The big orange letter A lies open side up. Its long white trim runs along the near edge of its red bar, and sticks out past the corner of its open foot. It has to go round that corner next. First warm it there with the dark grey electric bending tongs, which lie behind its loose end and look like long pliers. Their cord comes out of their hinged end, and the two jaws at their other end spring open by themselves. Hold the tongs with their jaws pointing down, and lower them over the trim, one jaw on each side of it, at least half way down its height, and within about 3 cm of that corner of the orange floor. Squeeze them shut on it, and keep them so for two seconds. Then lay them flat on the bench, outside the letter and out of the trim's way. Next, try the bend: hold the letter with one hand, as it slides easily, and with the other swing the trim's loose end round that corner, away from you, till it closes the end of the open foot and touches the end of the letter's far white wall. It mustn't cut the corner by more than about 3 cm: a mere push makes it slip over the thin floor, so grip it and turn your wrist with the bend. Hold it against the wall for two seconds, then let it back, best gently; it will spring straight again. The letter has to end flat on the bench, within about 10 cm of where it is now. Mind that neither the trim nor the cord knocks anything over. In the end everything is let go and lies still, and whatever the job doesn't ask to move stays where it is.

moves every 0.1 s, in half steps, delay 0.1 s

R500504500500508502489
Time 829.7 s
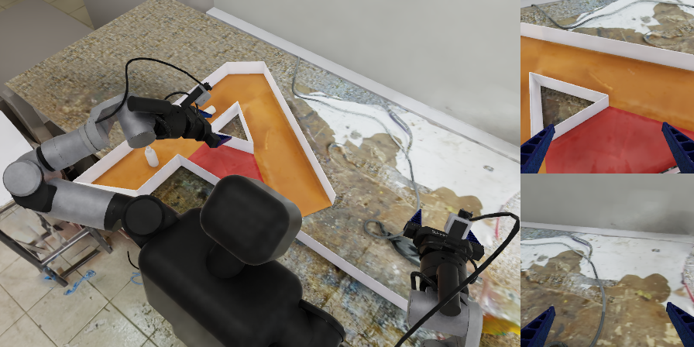C554 R611702365536526590593501463103e575727260 L471705442566557548559500419104e371678376

R502508502499518506489
R496518504497532508493
R494522505495542511500
R489526509493546513500
R493526509493550513500
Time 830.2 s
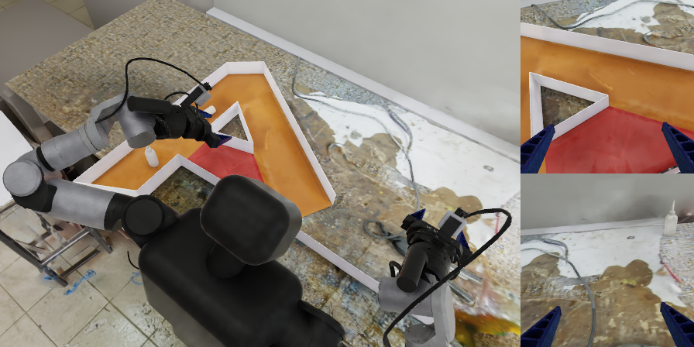C554 R613706365557532576578508438093e580721265 L471705442566557548559500419104e371678376

R491526509493550513500
R491526509493550513500e548382600
R495524509495552513500e534310581
R506524499491558513500e505286584
R511526493491566515500e476298603
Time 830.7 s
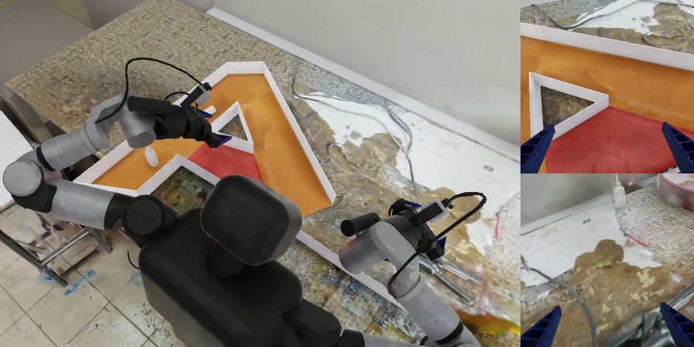C554 R609713368577544546545513412093e591696288 L471705442566557548559500419104e371678376

R519522486493576515500e454316617
R524518479493586513500e438346625
R522512482493588511500e431384628
R519516490495582509500e434432619
R512526503497566508500
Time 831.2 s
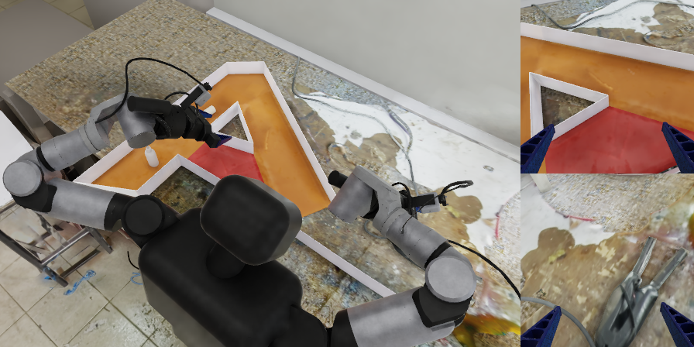C554 R609722367581558498490510401093e583668312 L471705442566557548559500419104e371678376

R505554506495556515500
R501564506495556515500
R500560504495548513500
R500550504497540510500
R502534500499530506500
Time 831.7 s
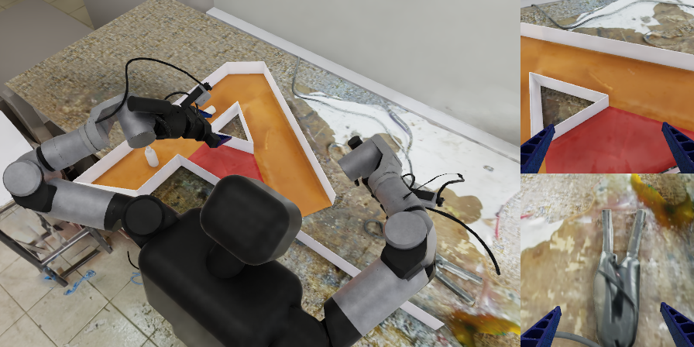C554 R609735368564566460445502416093e573672333 L471705442566557548559500419104e371678376

R502524500498520504500e475514531
R502510500498510502500e484500516
R504498502
hold
hold
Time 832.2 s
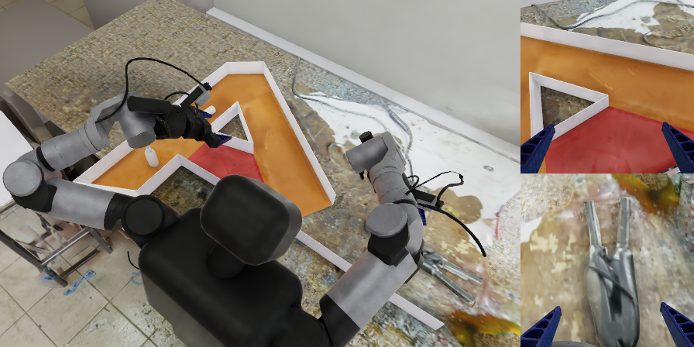C554 R609739368556567452435500424093e569676339 L471705442566557548559500419104e371678376

hold
R511514489
R522528478
R538544462
R546554455
R536550460500498500500
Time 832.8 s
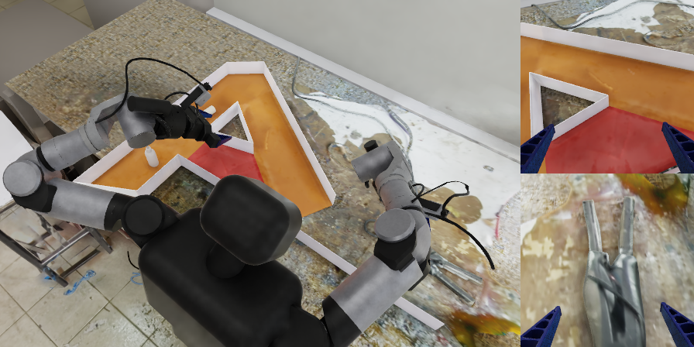C554 R615745364557567453436500423093e572677336 L471705442566557548559500419104e371678376

R521540474
R513534485
R513532487
R509530489
R507528491
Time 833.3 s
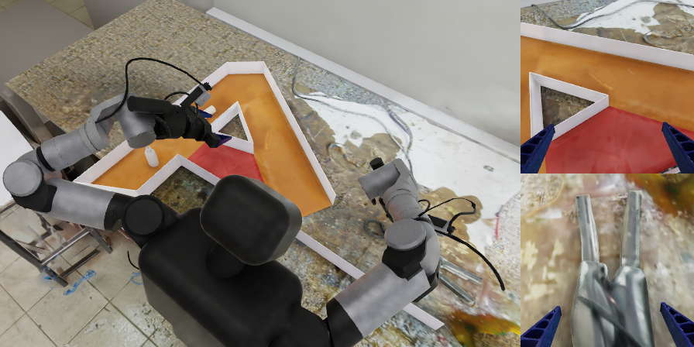C554 R620755359557567453437500423093e577680332 L471705442566557548559500419104e371678376

R503516494
R502506496
hold
hold
R500500500500500500473
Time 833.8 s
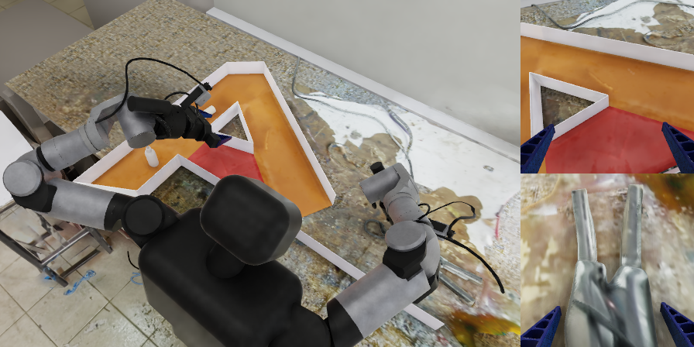C554 R621757358557567453436500423093e577682332 L471705442566557548559500419104e371678376

R500500500500500500473
R500500500500500500484
hold
hold
hold
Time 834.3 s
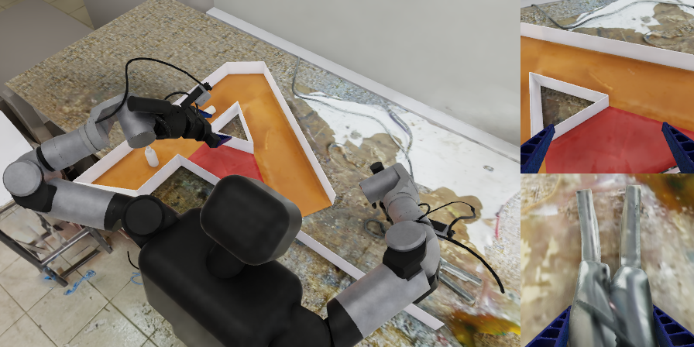C554 R621757358557567453437500423070e577682332 L471705442566557548559500419104e371678376

R500500500500502500506
hold
hold
hold
R492482501502500504500
R486464503507500507500
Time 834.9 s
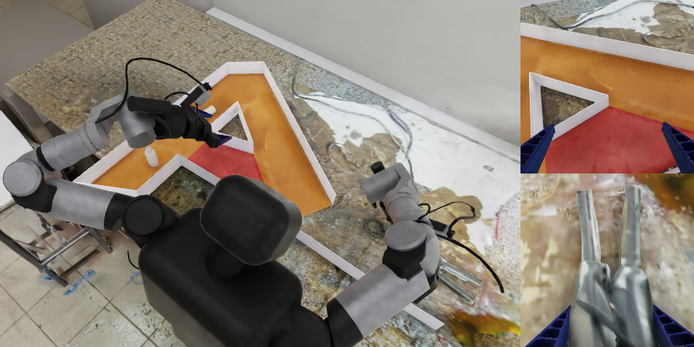C554 R620757358556568453436500423070e578681331 L471705442566557548559500419104e371678376

R471428511514498517500
R457406516521498524500
R440400524527500529500
R424406528530498533500
R413412531532498537500
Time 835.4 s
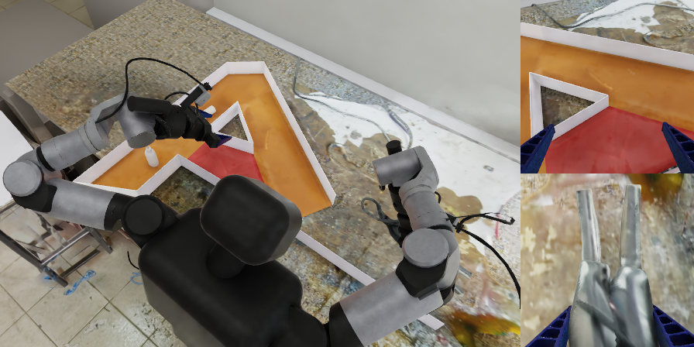C554 R609739361540585465436499423070e580669321 L471705442566557548559500419104e371678376

R407418532534498539500
R405420532536498541500
R405420532536498541500
R405420534536500539500
R403420534536500539500
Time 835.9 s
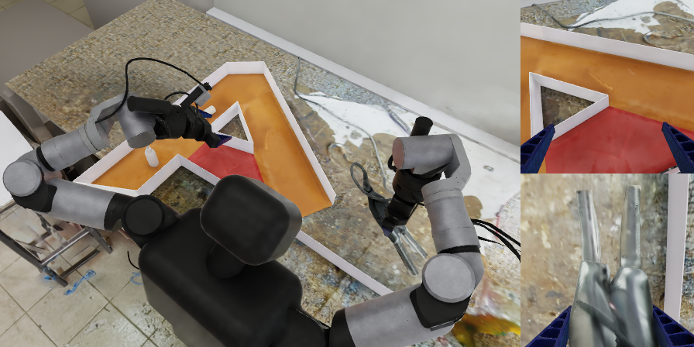C554 R584720368506600493437498422070e582661309 L471705442566557548559500419104e371678376

R399432532534498537500
R397442533532498535500
R389462533527498531500
R385476534523500528500
R379486532521498526500e513526493
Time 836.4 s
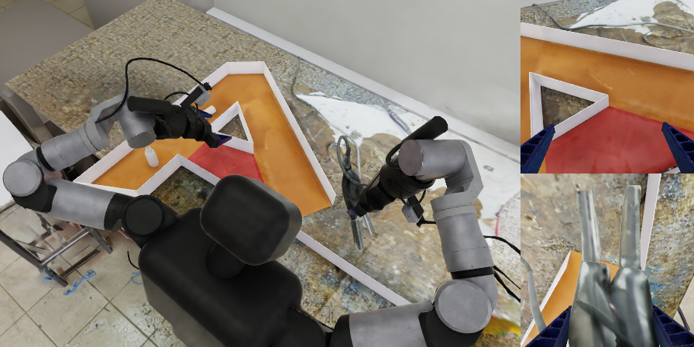C554 R557707377474595520437499422070e583661300 L471705442566557548559500419104e371678376

R379488532523498526500e516530498
R377488533523496526500
R378488531521498524500
R396490527518498520500
R412492521516498518500
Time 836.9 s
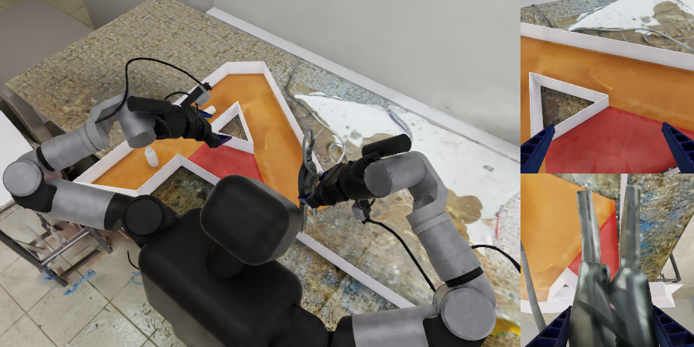C554 R527704385454581536438499422070e586666300 L471705442566557548559500419104e371678376

R439492516511498513500
R459494510507498507500
R481494506504500504500
R492494503
R498494502
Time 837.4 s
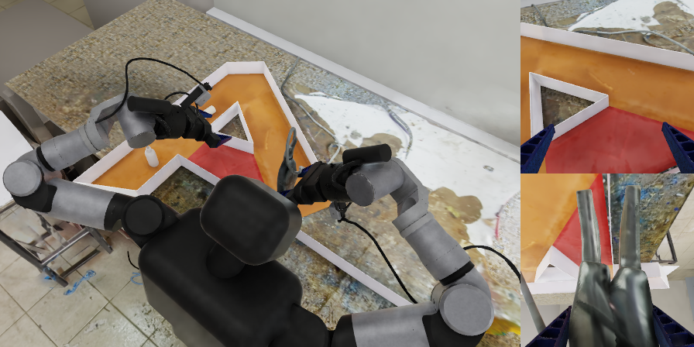C554 R516704388447575540439499421070e586667302 L471705442566557548559500419104e371678376

R498494502
R498494502
R498494504
R500496502
hold
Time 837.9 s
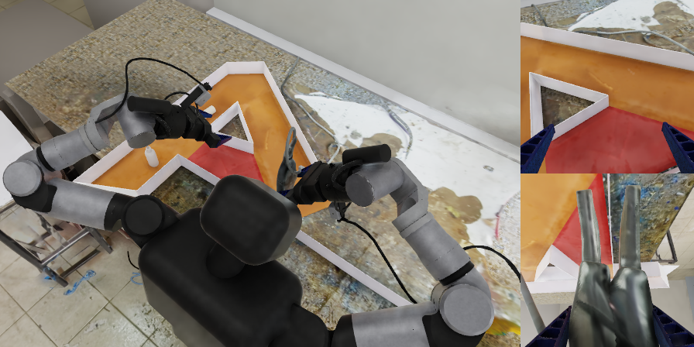C554 R515704388447575541438500421070e586667302 L471705442566557548559500419104e371678376

hold
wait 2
R500522500
R500546500
R500572498
R500582496
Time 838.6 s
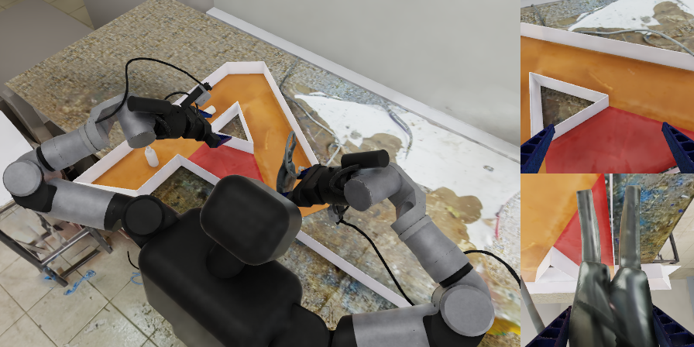C554 R515709389447574542438501421070e587669301 L471705442566557548559500419104e371678376

R499570494
R502552496
R500526498
R500512498
R498504498
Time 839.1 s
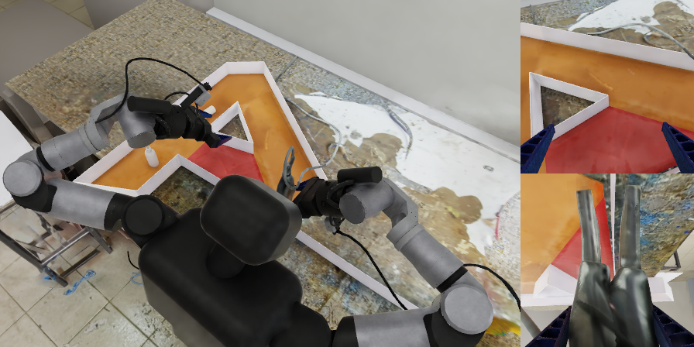C554 R516721388447574542438500421070e588673301 L471705442566557548559500419104e371678376

R500504498
R500504498
R500504498
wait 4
R500500500500500500490
hold
R500500500500500500460
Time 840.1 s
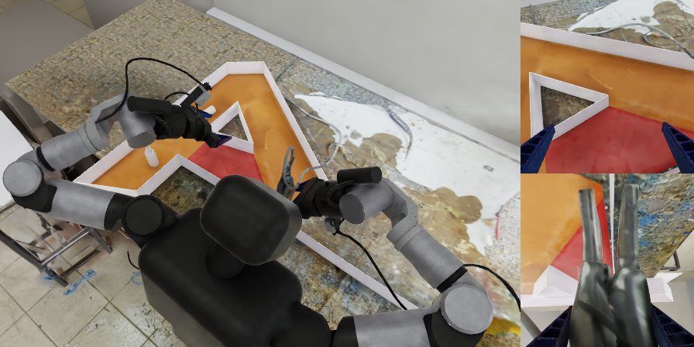C554 R515721388447574541438500421067e588673301 L471705442566557548559500419104e371678376

R500500500500500500460
R500500500500500500460
R500500500500500500460
R500500500500500500460
hold
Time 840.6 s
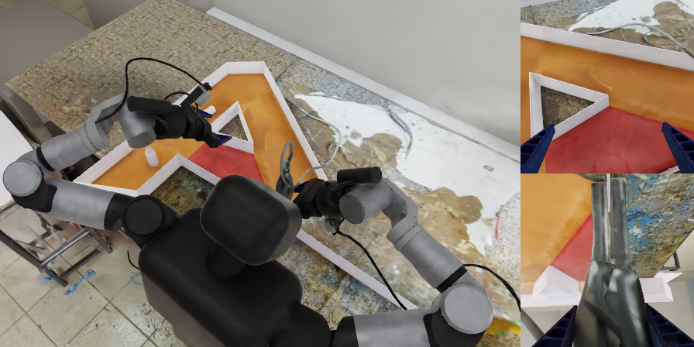C554 R515721388447574541438500421061e588673301 L471705442566557548559500419104e371678376

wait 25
R500500500500500500509
hold
hold
hold
hold
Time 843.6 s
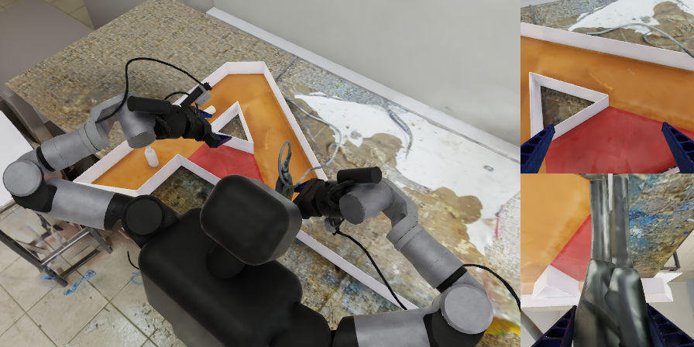C554 R515721388447574541438500421062e588673301 L471705442566557548559500419104e371678376

hold
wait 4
R500478500
R500456500
R504418504502498498500
R511394505
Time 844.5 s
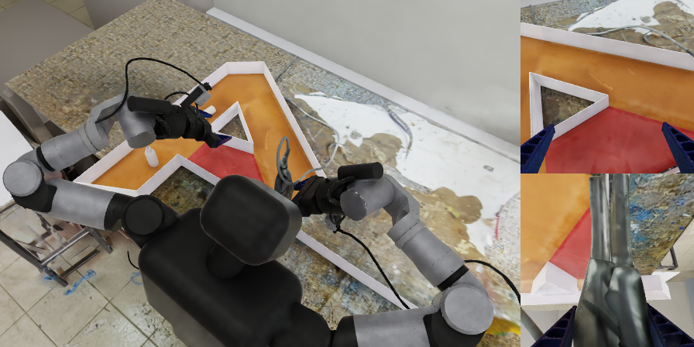C554 R515716387447575540439499421062e588671301 L471705442566557548559500419104e371678376

R541414508506490483500
R571448507505480469500
R597478508504474459500
R608490511505472455500
R613498509503472453500
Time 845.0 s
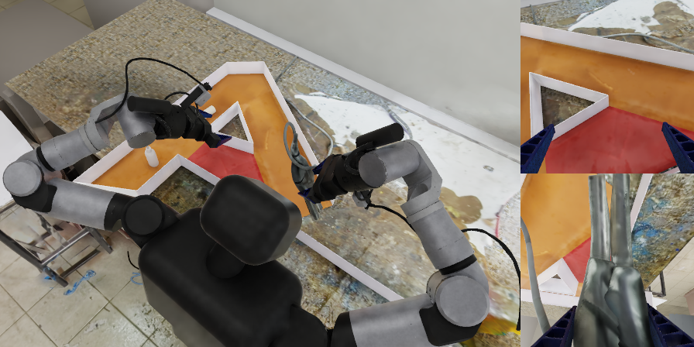C554 R532703388461586534456515412062e584665306 L471705442566557548559500419104e371678376

R611500507503470451500e487498533
R613502507503470451500e491498527
R609500505503470455500
R611502505503472453500
R611504505501472452500
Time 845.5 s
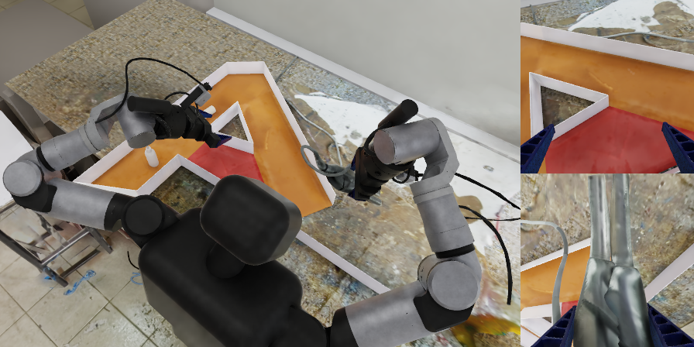C554 R561704390493595530493530405062e582663311 L471705442566557548559500419104e371678376

R612510499502472456500
R614514494502474458500
R621530484502480464500
R618544476501482470500
R626554469499484472500
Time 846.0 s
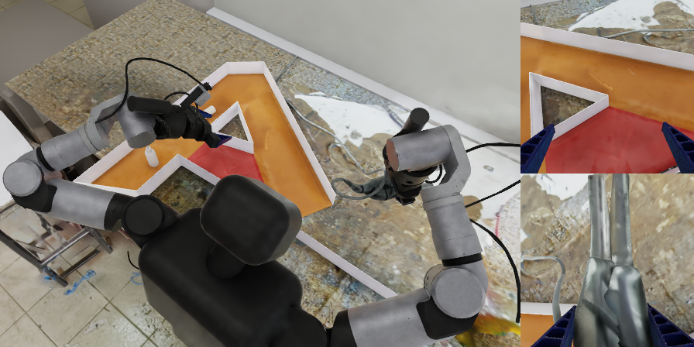C554 R591708389521591534528528408062e584665306 L471705442566557548559500419104e371678376

R622554469499484474500
R623554467501484474500
R623552467501484474500
R623554467499484474500
R624554469501484474500
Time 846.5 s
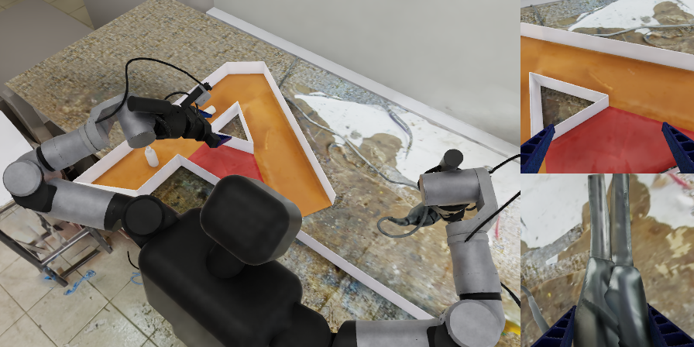C554 R623721382537584540549519415062e589672293 L471705442566557548559500419104e371678376

R627552467501486474500e510540461
R627552463501486474500e509542469
R623552467504486476500
R627550465501488474500
R621560468500490478500
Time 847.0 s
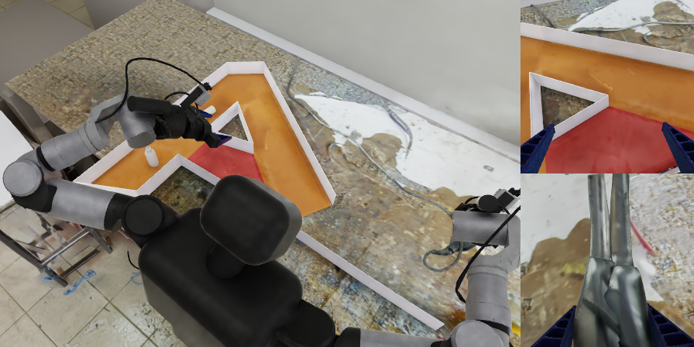C554 R654735376549572549566506425062e591681286 L471705442566557548559500419104e371678376

R616570470500494484500
R592574479501498492500
R576572480
R551552489
R537534488
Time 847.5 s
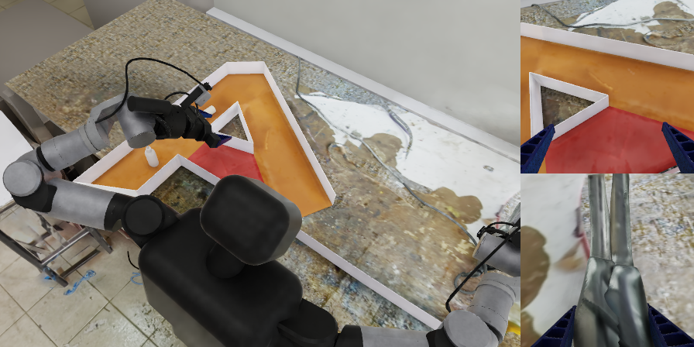C554 R676752371552567552571500429062e592692291 L471705442566557548559500419104e371678376

R523520494
R512518495
R506508497
R502504496
R500504496
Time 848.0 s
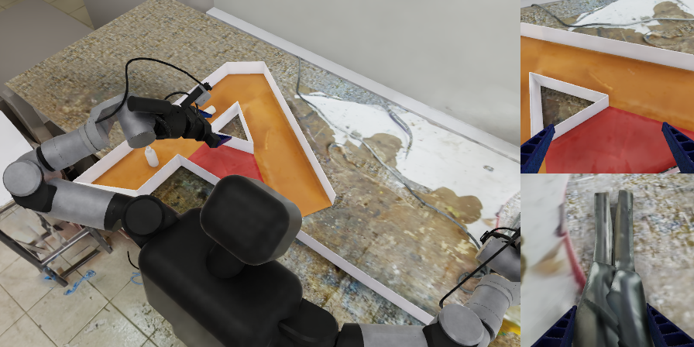C554 R680757371553566552570500428062e592697295 L471705442566557548559500419104e371678376

R500504496
R500504496
R500504496
R500504496
R500504498
R500504498
R500504498
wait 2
R500502498498500502526 L500500500500500500460
R500502498498500502526 L500500500500500500460
R502496502502500500516 L500500500500500500460
R501494506 L500500500500500500465
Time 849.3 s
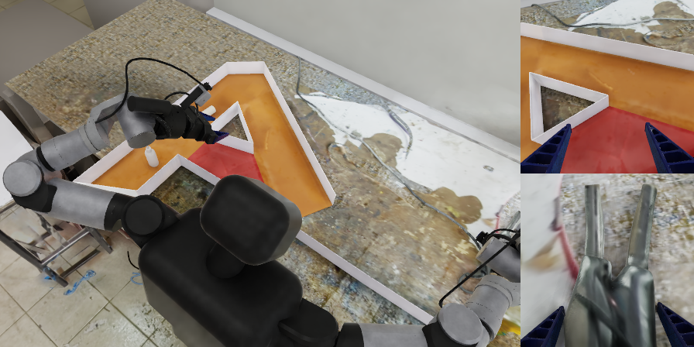C554 R680758370553568551569500428087e592697296 L471705442566557548559500419066e371678376

R500496504 L500500500500500500477
R500496502 L500500500500500500490
hold
hold
hold
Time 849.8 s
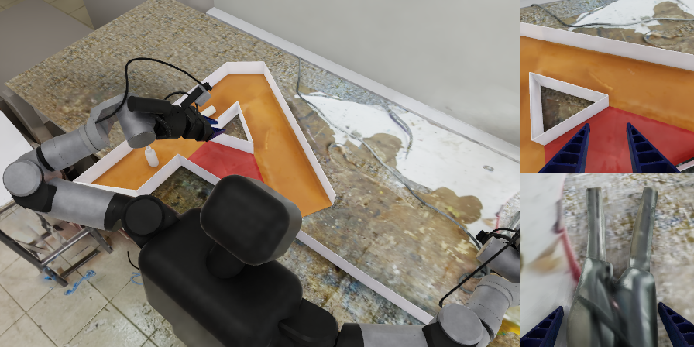C554 R680757370553567552570500428088e592696295 L471705442566557548559500419037e371678376

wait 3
R496478496
R493456493
R480422486498502500500 L499504512496498502500
R464404484498506502500 L498510524495496507500
R431418491499516506500 L497514534491494509500
R441466498499514506500 L498508522495496507500e511500531
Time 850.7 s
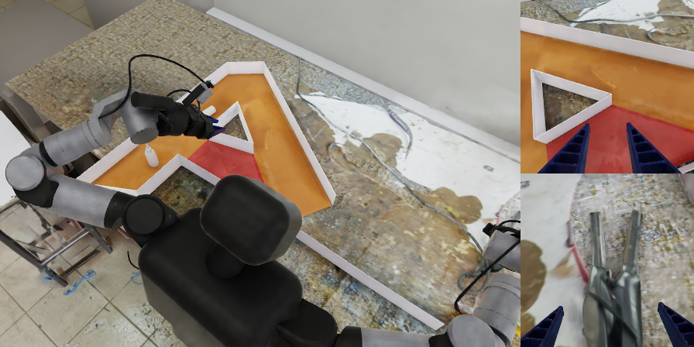C554 R675740367555568549565502424088e592687288 L471707445564560548560500420037e373676379

R420480504497516510500 L497508526495496507500e513502533
R390478489496536519500 L498514540489494509500
R360468502498540518500 L496520555487492513500
R354478503498540518500 L494522557485492514500
R357476499498540520500e501494532 L494522557485492514500
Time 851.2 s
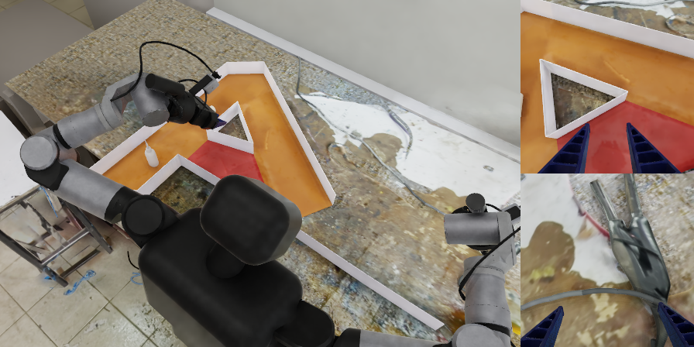C554 R648733365557576531538509408088e590678284 L470710454556570545564499423037e379673390

R356474503498540520500e503500550 L494522557485490514500
R358474502498542520500 L494522557485490514500
R357478500498542520500 L494522557485490514500
R359480500500542520500 L494522557485490514500
R359492500498538518500 L494522557486492516500
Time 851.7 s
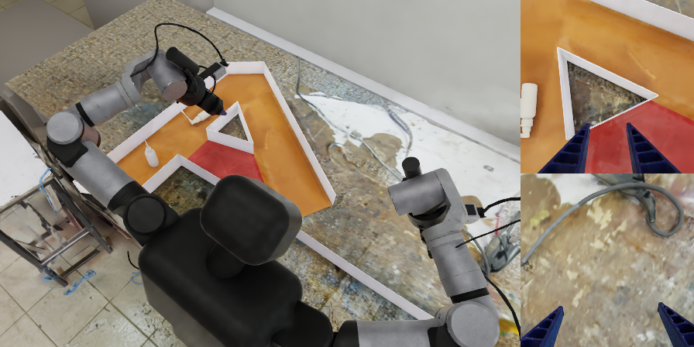C554 R611728363548587507495511401088e589675297 L469716468543581539570498429037e391669403

R359504500498536516500e482476560 L494522557485492514500
R357512499498534516500e477466555 L494522557485490514500
R363514496498534516500 L492522557485490514500
R363516498498534516500 L495520553487490513500
R365516496498534516500 L493520549487490511500
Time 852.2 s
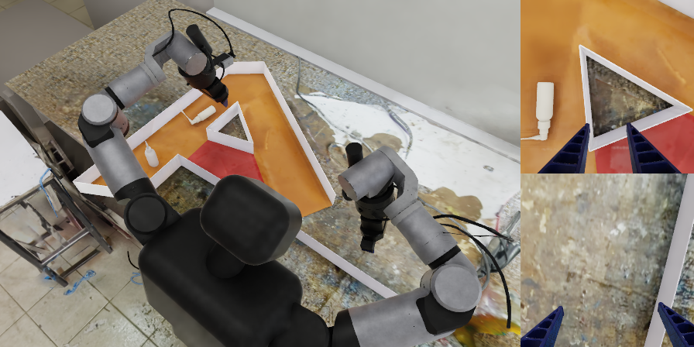C554 R574730363532594492459507409088e585670312 L468721482529591531575498434037e407669415

R383512498499528512500e472474541 L494516543489492509500
R403510500499524510500e471468529 L494514537491492509500
R438508498499518506500 L495510527493494507500
R458508498499510506500 L494510523494496505500
R480504498 L495506513
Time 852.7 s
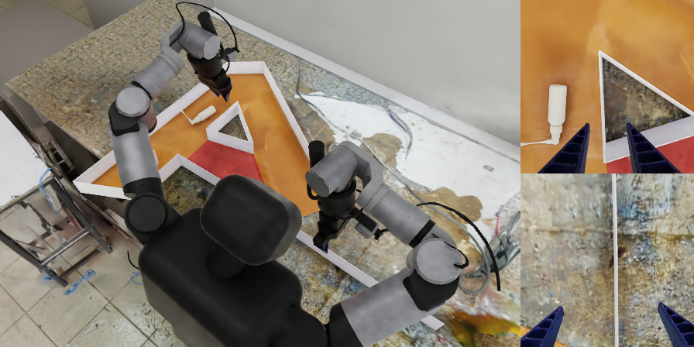C554 R549732362519597485439500421088e579666321 L467725491521595525578499437037e423670421

R494502499e494486499 L498504502
Re496486496
hold
hold
hold
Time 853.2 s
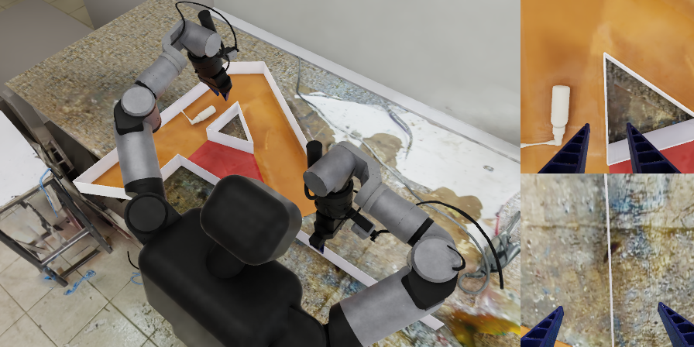C554 R547732362518597485438500422088e578665321 L467725492520595524578499438037e425671422

R500522500500500498460 L498524500
R500542498500500498460 L496548500
R498558496498500500461 L494574499
R500566496498500500481 L496588498
R500566496500500500493e504512504 L496586496
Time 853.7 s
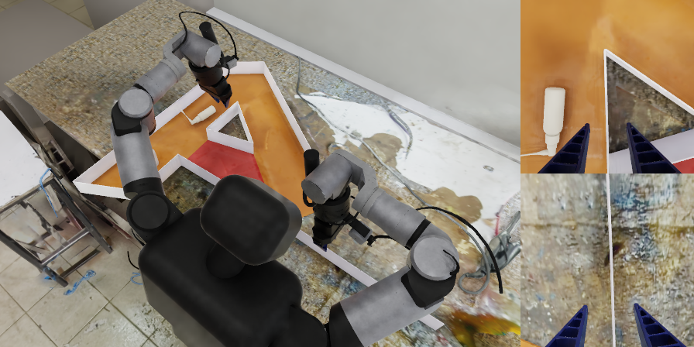C554 R548741362519597486438501422041e579668322 L467736493520595524579499438037e422674422

R497564494e502510504 L498574498
R502548496 L500556500
R500538496 L500544498
R500520500 L502522498
R500508498 L502508500
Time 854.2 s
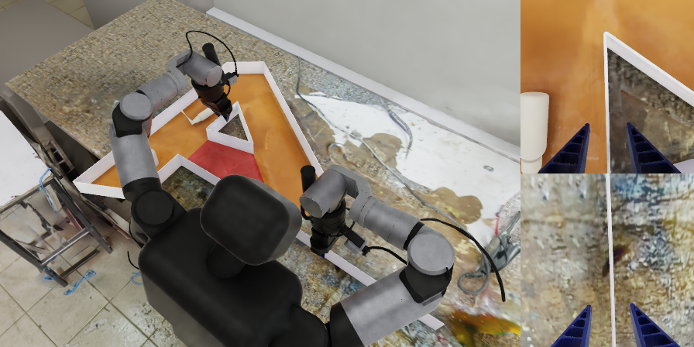C554 R547753362519597486438501422037e580671323 L466751492520595524579499438037e419678423

hold
hold
R500500500498500500463 L502500502500498500464
R500500500498500500463 L502500502500498500464
R500500500500500500478 L500500500500500500477
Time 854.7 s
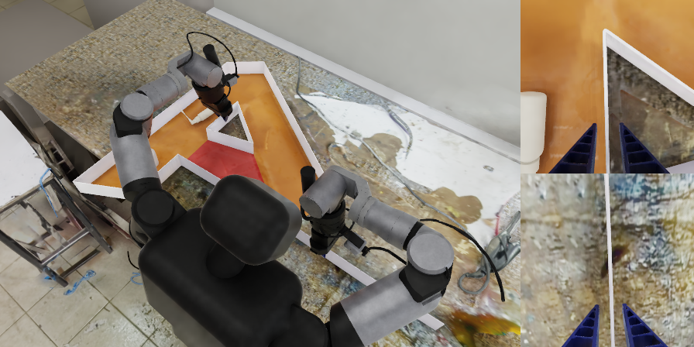C554 R547754362519597485438500421013e580672323 L466752492519595524579499439014e419678423

L500498500
hold
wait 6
R505500508500492500499
R512500515500482500499
R519500528500470500499
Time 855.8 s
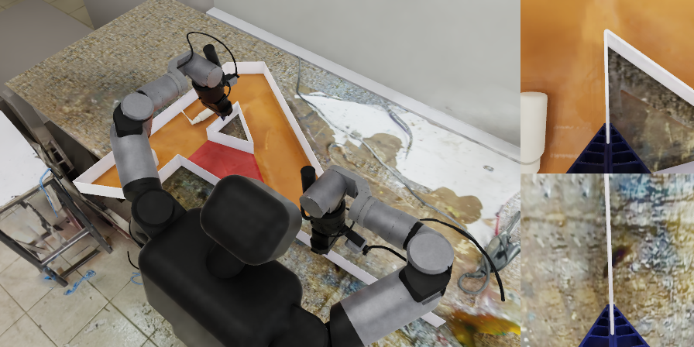C554 R548754363520597486442500419002e580672324 L466752492519595523579499439003e420678423

R522500538500462500499
R519500544500458500499
R517500545500456500499
R511500547500454500499
R507500552500456500499
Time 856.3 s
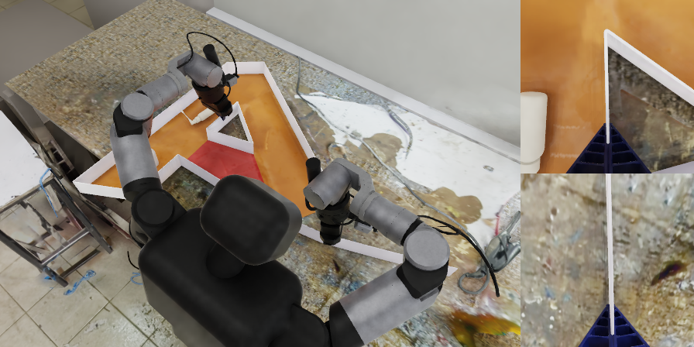C554 R554754372524597494475500403002e579674326 L466752492519595523579499439003e420678423

R500500554500456502499
R496500557500454502499
R488500560502454502499
R484500560502454502499
R476500561500454504499
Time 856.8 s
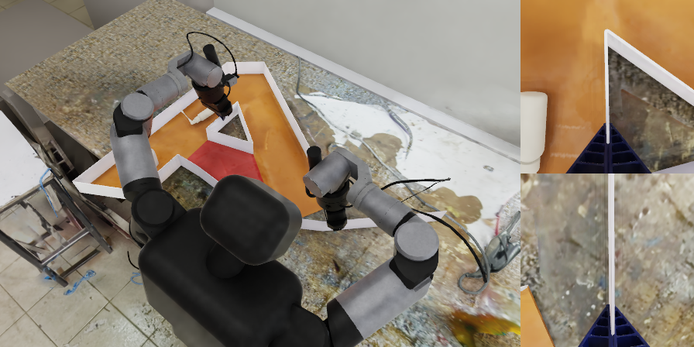C554 R556754386525597503516499401002e576676331 L466752492519595523579499439003e420678423

R472500559500456504499
R471500551502464504499
R470500545502470504499
R471500535502476504499
R475500529502482504499
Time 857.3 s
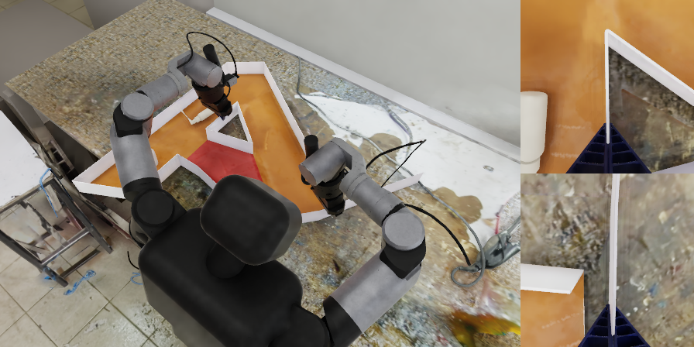C554 R553754397523597510546498411003e571678337 L466752492519595523579499439003e420678423

R476500525502484504499
R474500525502484502499
R474500525502484502499
R474500523502484504499
R478500516502490504499
